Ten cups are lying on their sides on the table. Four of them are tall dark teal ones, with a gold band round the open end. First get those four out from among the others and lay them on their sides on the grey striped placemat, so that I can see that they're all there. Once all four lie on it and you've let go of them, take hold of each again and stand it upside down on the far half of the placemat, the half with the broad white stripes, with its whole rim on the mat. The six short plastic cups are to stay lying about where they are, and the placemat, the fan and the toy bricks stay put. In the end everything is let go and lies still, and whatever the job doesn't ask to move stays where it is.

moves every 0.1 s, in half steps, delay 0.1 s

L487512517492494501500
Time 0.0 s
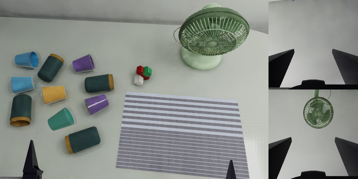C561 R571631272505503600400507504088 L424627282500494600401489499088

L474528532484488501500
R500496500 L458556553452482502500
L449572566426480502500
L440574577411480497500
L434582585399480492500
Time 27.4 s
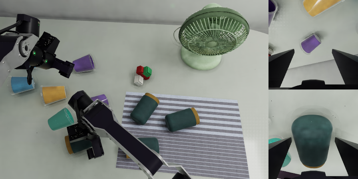C561 R457681298463593497534511406088 L434652356515590542410495543087

hold
hold
hold
hold
hold
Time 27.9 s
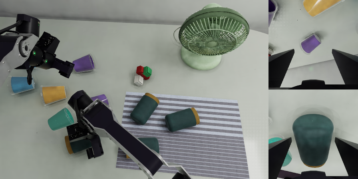C561 R456681298463593498533511406088 L434652356515590542410495543087

hold
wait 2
R500500500500498500460
R500498500500498500460
R500498500500500500460
R500498500500500500460
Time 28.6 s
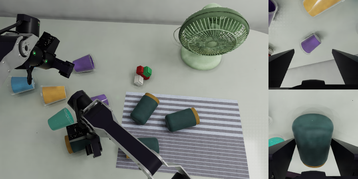C561 R456681298463593498533511406066 L434652356515590542410495543087

R502472498500498500460
R502444498500498500460
R514410501502496500490
R524380504504494502490
R560384503504494502490
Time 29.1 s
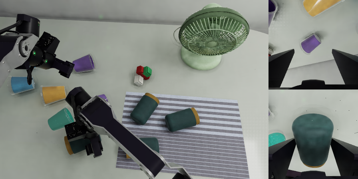C561 R458673296466594495536508407066 L434652356515590542410495543087

R593402507504492502490
R626438500
R638468491498498496490
R643492483496498494490
R643500483
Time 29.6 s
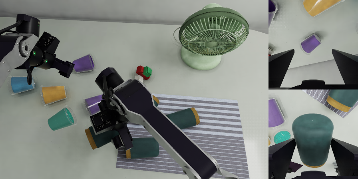C561 R483655297466594496542512410066 L434652356515590542410495543087

R643502485496504498490
R643502485498506500490
R641502485498510500490
R641502483498512500490
R639504485498514502490
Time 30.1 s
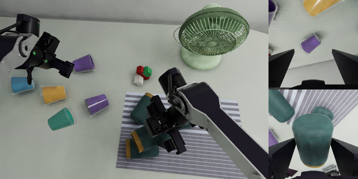C561 R518655295467594496540510409066 L434652356515590542410495543087

R637504486498516504490
R635518486498518504490
R633530486498520504490
R611556487498518504490
R593574489498516502490
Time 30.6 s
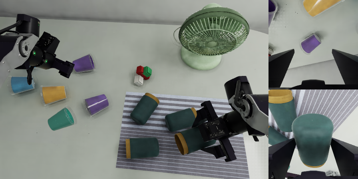C561 R551659293464593501527511404066 L434652356515590542410495543087

R555580490498508502490
R529582490496504502490
R512566493
R504552494
R502536496
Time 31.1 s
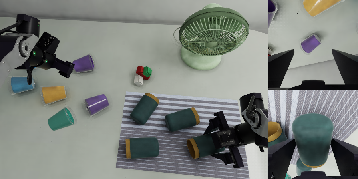C561 R562676292464593503522511403066 L434652356515590542410495543087

R502526496
R502514498
R502504500
hold
hold
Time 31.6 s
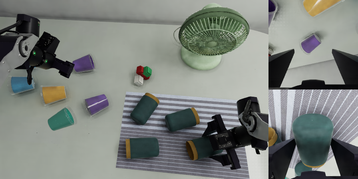C561 R562680292464593503522511403066 L434652356515590542410495543087

hold
R502500500500502502523
R500502500500502502523
R500502500500500500519
hold
R508478497500504498500
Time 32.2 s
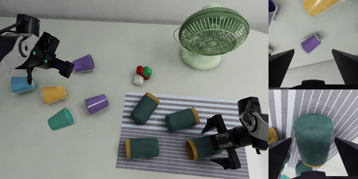C561 R562680292463593503521512403087 L434652356515590542410495543087

R516456497498506498500
R510430505493508483500
R501414518487506467500
R461420537490494451500
R436434551493488440500
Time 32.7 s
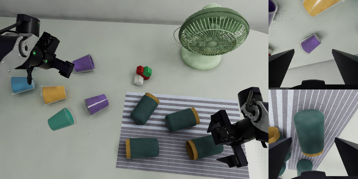C561 R564669291479598495517498401087 L434652356515590542410495543087

R406458561503484438500
R401480564511486433500
R394494562523486436500
R392500562533488439500
R415504549527492462500
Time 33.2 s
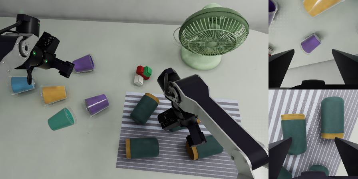C561 R543662305537593504522496403087 L434652356515590542410495543087

R435508537517492481500
R470506526509498491500
R483508517
R492504507
R494500502
